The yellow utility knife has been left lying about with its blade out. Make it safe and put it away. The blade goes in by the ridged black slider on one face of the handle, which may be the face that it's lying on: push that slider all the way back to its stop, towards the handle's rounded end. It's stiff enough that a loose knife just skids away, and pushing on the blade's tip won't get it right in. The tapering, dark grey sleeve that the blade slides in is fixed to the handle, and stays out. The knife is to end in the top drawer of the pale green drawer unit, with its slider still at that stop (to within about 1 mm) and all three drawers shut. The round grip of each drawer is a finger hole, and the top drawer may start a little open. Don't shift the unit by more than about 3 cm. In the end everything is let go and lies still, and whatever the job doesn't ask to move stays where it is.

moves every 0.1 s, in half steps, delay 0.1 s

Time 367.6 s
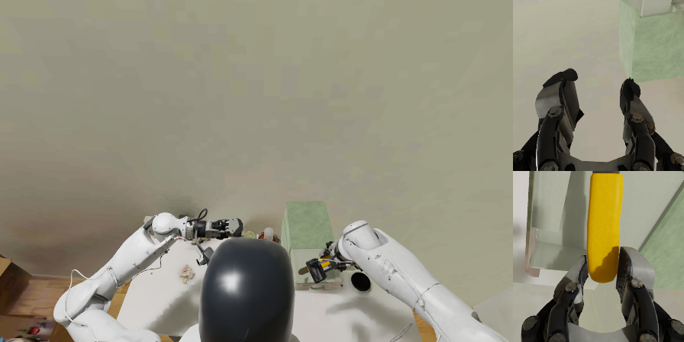C546 R567729356484597518459477588032e602641274 L492704370599510503489599510042e376712312

R504532500487502491490
R504526500489502493490
R502524500489500495490
R500520500492500497490e451478530
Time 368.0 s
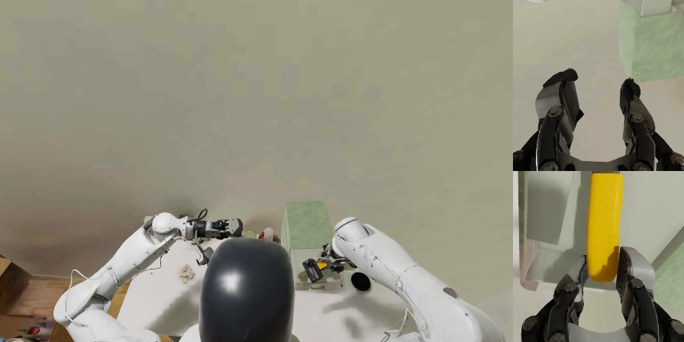C546 R568735356489599509459487590032e593636282 L492704370599510503489599510042e376712312

R498516500494500497490e441472525
R508510499495502495490
R502510500
R500512500e465486512
